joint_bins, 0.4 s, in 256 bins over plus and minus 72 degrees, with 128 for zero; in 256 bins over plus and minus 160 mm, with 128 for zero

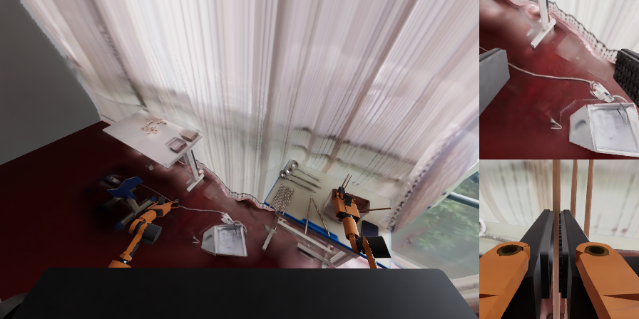R joints 92 -81 -79 -87 -27 18 38, 547 -517 186, 90 -35 -25, -37 -93 -2, 3. L joints -79 -89 103 -99 17 42 -21, 553 403 72, 75 2 -67, 2 -100 -1, 72. Torso joints 71. Base. Camera 56 1 894, 71 1 -70, 0 -100 -1

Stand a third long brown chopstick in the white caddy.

128 126 129 131 126 125 129 0 128 128 128 128 128 128 128 253 128 128 128 128
